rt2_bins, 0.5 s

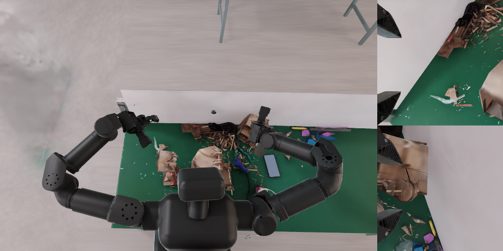R 527 -401 283, 58 -41 -71, -43 -89 16, 71. L 476 241 361, 43 -25 -87, -39 82 -43, 86. Camera -106 33 1394, 49 0 -87, 1 -100 0

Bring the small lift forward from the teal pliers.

0 142 117 109 129 128 129 119 128 128 128 128 128 128 52
